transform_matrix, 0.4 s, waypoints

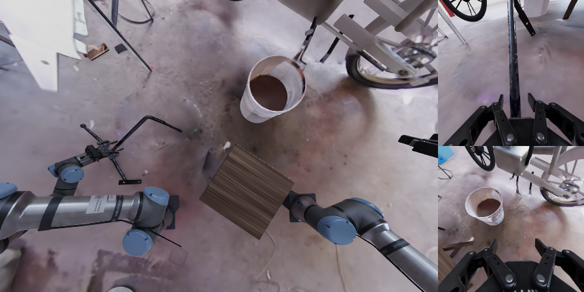R 378 -483 607, 46 -1 -89, -1 -100 0, 88. L 436 776 48, 45 -56 -69, -84 -52 -13, 62. Camera 364 79 941, 4 -2 -100, -4 -100 2
right matrix: 0.887 -0.012 0.462 0.378 -0.009 -1.000 -0.010 -0.483 0.462 0.005 -0.887 0.607; gripper: 0.088
left matrix: 0.291 -0.842 0.454 0.436 -0.644 -0.524 -0.558 0.776 0.707 -0.130 -0.695 0.048; gripper: 0.062

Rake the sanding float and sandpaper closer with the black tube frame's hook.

left matrix: 0.291 -0.842 0.454 0.438 -0.645 -0.524 -0.557 0.775 0.707 -0.131 -0.695 0.042; gripper: 0.020
